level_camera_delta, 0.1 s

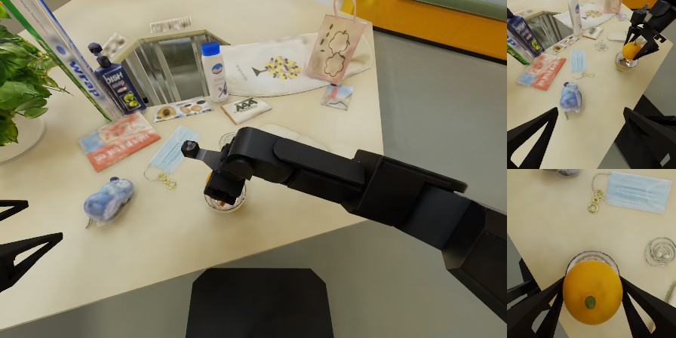R -79 441 220, -41 91 10, 26 1 97, 76. L -359 333 94, 41 64 65, 84 1 -54, 99. Base. Camera 549, 0 86 50, 100 0 0

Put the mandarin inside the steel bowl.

R498499500500500501496 L500500500 B500500500
